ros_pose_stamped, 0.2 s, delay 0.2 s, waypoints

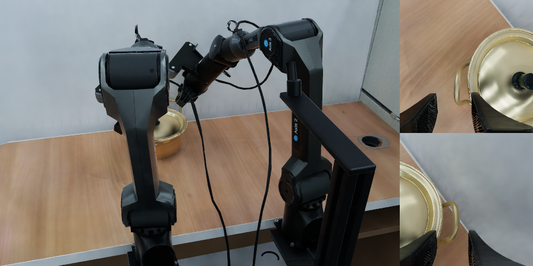R 437 4 118, 55 36 -75, 74 -62 25, 32. L 293 146 129, 37 13 -92, 74 -64 21, 35. Camera -640 216 693, 82 -20 -53, -23 -97 1
right_pose: {position: {x: 0.4371, y: 0.0040, z: 0.1182}, orientation: {x: -0.830, y: -0.433, z: -0.349, w: 0.033}}
right_gripper: {position: 0.0319}
left_pose: {position: {x: 0.2931, y: 0.1465, z: 0.1291}, orientation: {x: 0.884, y: 0.422, z: 0.200, w: 0.024}}
left_gripper: {position: 0.0348}

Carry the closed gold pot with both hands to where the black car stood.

right_pose: {position: {x: 0.4377, y: 0.0051, z: 0.1198}, orientation: {x: -0.827, y: -0.436, z: -0.354, w: 0.033}}
right_gripper: {position: 0.0312}
left_pose: {position: {x: 0.2931, y: 0.1465, z: 0.1296}, orientation: {x: 0.881, y: 0.427, z: 0.200, w: 0.024}}
left_gripper: {position: 0.0337}
